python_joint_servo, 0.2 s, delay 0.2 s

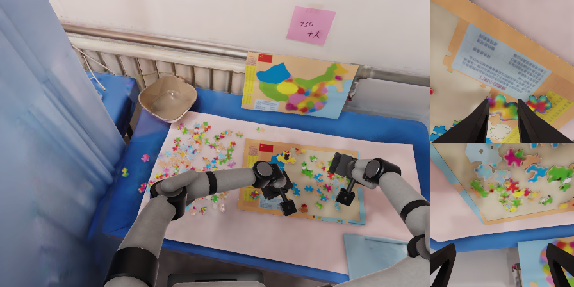R joints -89 69 -104 -82 -53 -26 -21, 402 -449 157, 39 -20 -90, 45 89 0, 89. L joints -59 -12 -83 -66 -26 4 -73, 374 -207 45, 0 0 -100, -33 94 0, 27. Camera -3 6 1101, 49 -2 -87, -4 -100 0
right.servo_j([-1.551, 1.212, -1.822, -1.430, -0.920, -0.452, -0.375])
right.gripper.move(0.089)
left.servo_j([-1.029, -0.207, -1.441, -1.159, -0.454, 0.077, -1.268])
left.gripper.move(0.027)

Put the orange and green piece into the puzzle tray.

right.gripper.move(0.090)
left.servo_j([-1.006, -0.220, -1.450, -1.127, -0.475, 0.058, -1.244])
left.gripper.move(0.024)
